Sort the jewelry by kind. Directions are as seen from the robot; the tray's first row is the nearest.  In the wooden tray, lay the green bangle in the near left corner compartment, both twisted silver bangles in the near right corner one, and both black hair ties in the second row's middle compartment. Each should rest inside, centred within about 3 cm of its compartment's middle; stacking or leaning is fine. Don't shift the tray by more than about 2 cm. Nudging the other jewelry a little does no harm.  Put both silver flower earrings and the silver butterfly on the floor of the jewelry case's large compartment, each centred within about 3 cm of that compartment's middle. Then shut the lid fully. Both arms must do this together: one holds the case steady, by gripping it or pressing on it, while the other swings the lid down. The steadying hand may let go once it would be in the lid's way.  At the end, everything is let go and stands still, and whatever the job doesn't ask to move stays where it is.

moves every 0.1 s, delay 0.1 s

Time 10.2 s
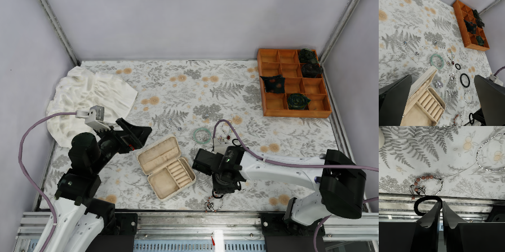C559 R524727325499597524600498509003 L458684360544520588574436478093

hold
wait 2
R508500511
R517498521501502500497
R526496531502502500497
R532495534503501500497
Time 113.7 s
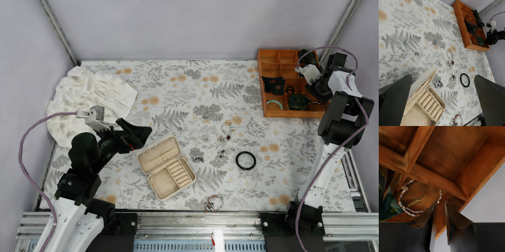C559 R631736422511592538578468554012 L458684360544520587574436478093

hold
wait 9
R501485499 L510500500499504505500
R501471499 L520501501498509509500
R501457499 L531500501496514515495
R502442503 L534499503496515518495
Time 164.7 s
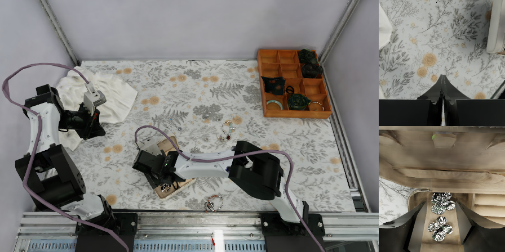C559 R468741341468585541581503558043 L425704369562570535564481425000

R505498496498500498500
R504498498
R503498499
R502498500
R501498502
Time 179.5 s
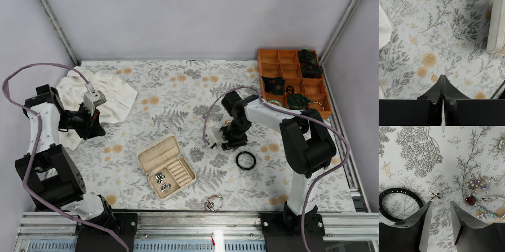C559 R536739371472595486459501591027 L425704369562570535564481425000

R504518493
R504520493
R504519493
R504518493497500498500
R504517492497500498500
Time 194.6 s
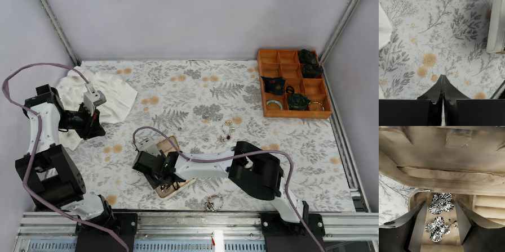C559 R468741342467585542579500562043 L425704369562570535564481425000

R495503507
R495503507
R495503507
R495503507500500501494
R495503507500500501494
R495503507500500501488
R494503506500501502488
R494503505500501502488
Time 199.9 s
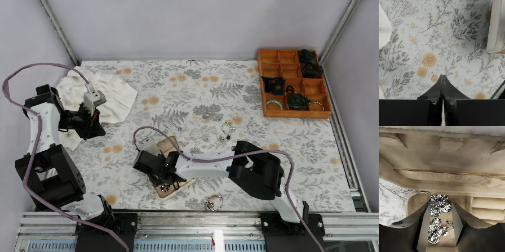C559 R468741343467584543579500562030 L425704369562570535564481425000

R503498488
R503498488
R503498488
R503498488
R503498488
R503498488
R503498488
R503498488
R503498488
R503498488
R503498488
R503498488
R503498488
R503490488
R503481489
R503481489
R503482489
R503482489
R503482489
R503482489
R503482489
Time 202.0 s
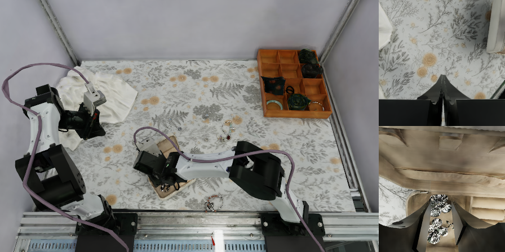C559 R468741343466584543579500562030 L425704369562570535564481425000

R503482489
R502482491
R499483498
R498486504501501503500
R498493505
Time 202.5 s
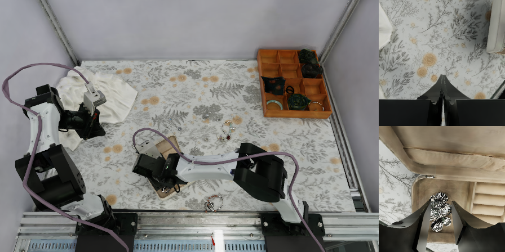C559 R469737339467585541578500562030 L425704369562570535564481425000

R500500505
R500503503
R500503503
R500503503
R500503502
R500503502
R500503502
R500503502
R500503502
R501504501
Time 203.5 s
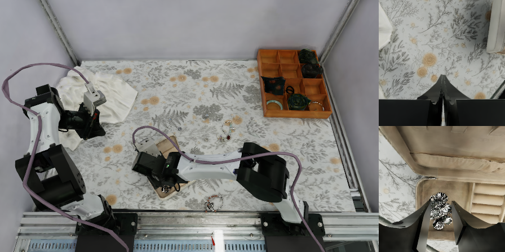C559 R468735339466584542578501562030 L425704369562570535564481425000

R501504500
R502504500
R502504500
R502504500
R502508500
R502511501
R501513501
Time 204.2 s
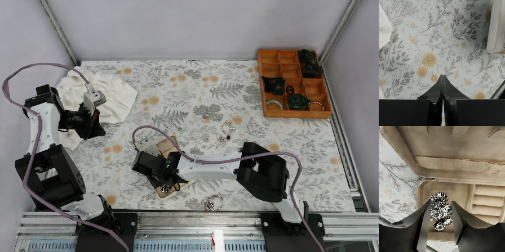C559 R468735339465584542578502562030 L425704369562570535564481425000

R502516501
R502518501
R503517500
R504516500
R503515500
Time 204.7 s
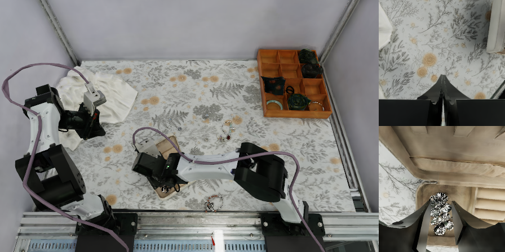C559 R467737340465583542579502562030 L425704369562570535564481425000

R503514500
R503512500
R504511500
R504510500
R504510500499500498514
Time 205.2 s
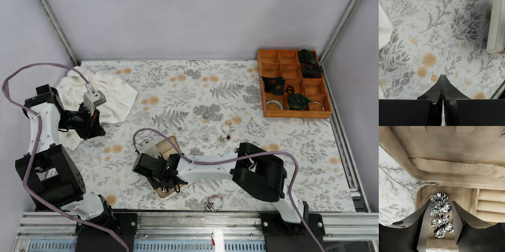C559 R467738340464583542578502562030 L425704369562570535564481425000

R504510500499500497510
R504509500499500497508
R503507499
R502502499
hold
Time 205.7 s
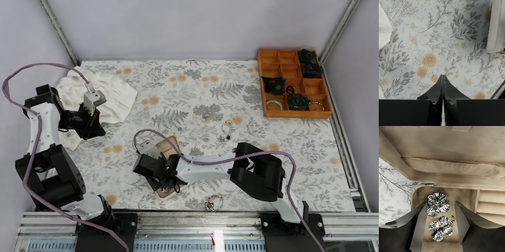C559 R468741340466584542579501562040 L425704369562570535564481425000

R501501499
hold
hold
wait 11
R501493499
R501486499
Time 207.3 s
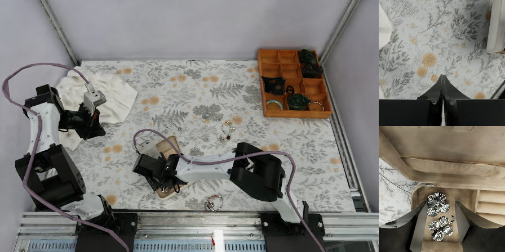C559 R468741340466584542579501562040 L425704369562570535564481425000

R501477499
R499469499
R497456497501500504500
R496446496502500506500
R495449496502500507500
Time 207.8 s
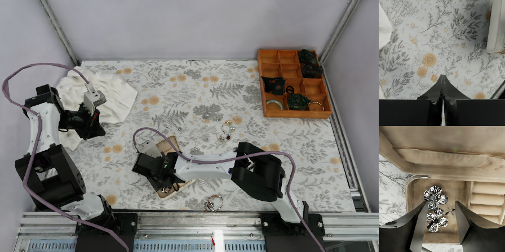C559 R471739339473587540579497562040 L425704369562570535564481425000

R492453499503500509500
R490460500503501510500
R489467500503501509500
R489469500503501509500
R488469501503500510500
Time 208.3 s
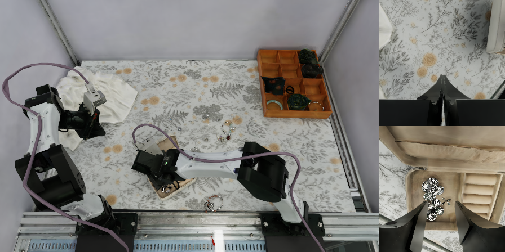C559 R473734339474588540579496562040 L425704369562570535564481425000

R488470501503500510500
R489476501503500508500
R491486501502501506500
R493497501501501503500
R497504502
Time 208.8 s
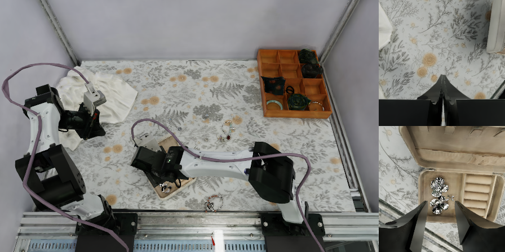C559 R469725338466584541579501562040 L425704369562570535564481425000

R500505502
R500505502
R501506502
R502506501
R502506501
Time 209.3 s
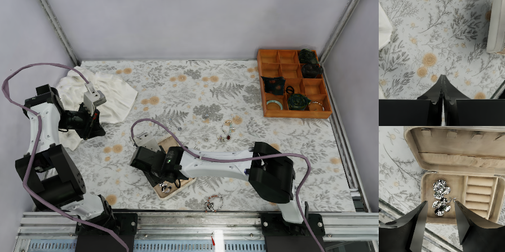C559 R469725339465584542579502561040 L425704369562570535564481425000

R502506500
R502506500
R502506500
R502506500
R511505501504500501495
R519504502508500504495
R532502503514499509483
R536488504519498514487
R530473507524497521478 L513507498496502500500
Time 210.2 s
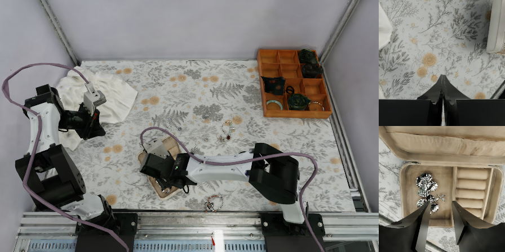C559 R479733338468583546580497560028 L425704369562570535564481425000

R523467510526496524487 L527514496492504499500
R510472509521497520491 L526515496492504499500
R506477509518497516495 L530519495489504499500
R503479508516497514495 L529522497488503500500
R508483505515497513500 L531525497487503500500
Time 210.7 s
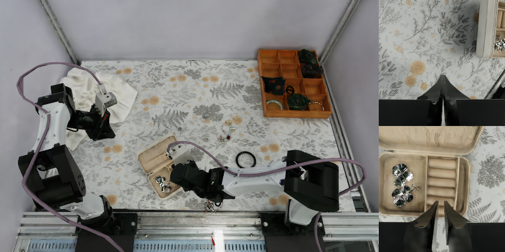C559 R489730340454564561579498561006 L433707367565571527559475423000

R508485503512498510496 L536528495485505500500
R502486503510498509500 L536528496485504500500
R498488502508498508500 L533526497486503500500
R500495500506498505500 L532526497487503500500
R500500499504498504500 L528523497489502501500
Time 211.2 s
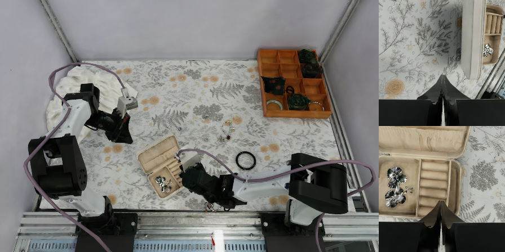C559 R493730342449554567579498562000 L448715365569572508551460424000

R500502498503498503500 L525521498490502501500
R500503498503498501500 L517516499493501501500
R502510497502498500500 L509511500496500501500
R503514496502498499500 L502507501
R504515495502498499500 L500504500
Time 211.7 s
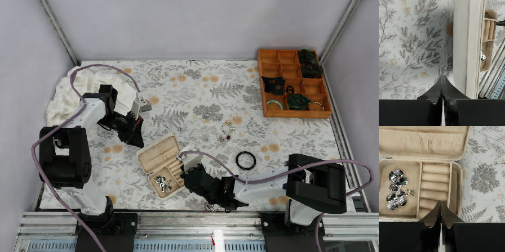C559 R492730342447550568579500562000 L456720365569572499549453426000

R504513495502498499500 L500505499
R503509495 L500504499
R502507496 L500504499
R503509495 L500503499
R504510495 L500503499
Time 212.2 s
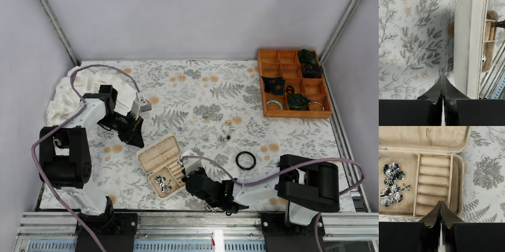C559 R493734341446550568579500562000 L456721365569572500549453427000

R505510494 L500502499
R505509495
R505509495500498498500
R505509495499498497500
R505509495499497497500
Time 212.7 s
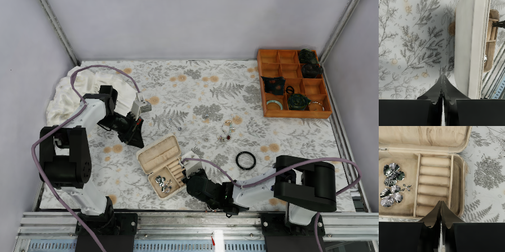C559 R493735341446548569579500561000 L456721365568573500550453427000

R505509494499497497500
R505509495499497497500
R505509495499497497500
R505509495499498496500
R505509495499498496500
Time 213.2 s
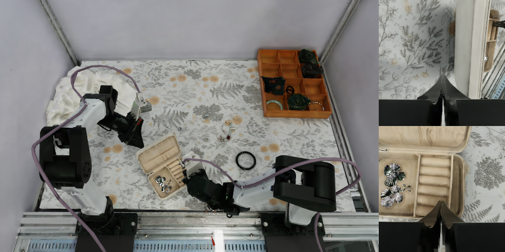C559 R493735341445547570579501561000 L456722365568573499550453427000

R505509495499498495500
R505508495499498495500
R505508495499498495500
R505508496499498496500
R505508496499499496500
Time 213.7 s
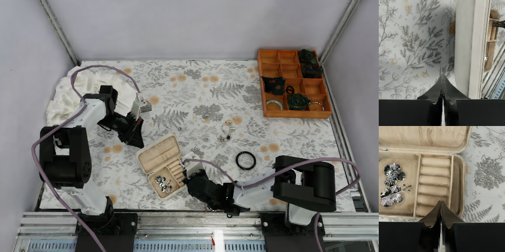C559 R493735341445546570579500562000 L456722365568573499550453427000

R505508497498499496500
R504507497498499496500
R504507497498499497500
R504506497498499497500
R504506497498499497500
R504506497498499497500
R504506497498499497500
R504506497499499497500
R504506497499499497500
R504506497498499497500
R504506497498499497500
R504506497498499497500
R504506497499499497500 L504498496
R504506497499499497500 L508496491
R504506497498499497500 L512492486
R504506498498499497500 L513488481
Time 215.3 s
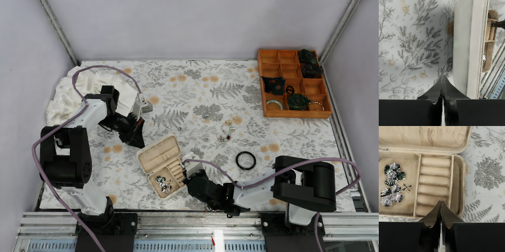C559 R493735340445546570578500562000 L458722363568573497549451428000

R504506497499499497500 L514481479
R504506497498499497500 L514478478503499500500
R504506497498499497500 L517480474
R504506498498499497500 L519483470
R504506497499499497500 L520488467
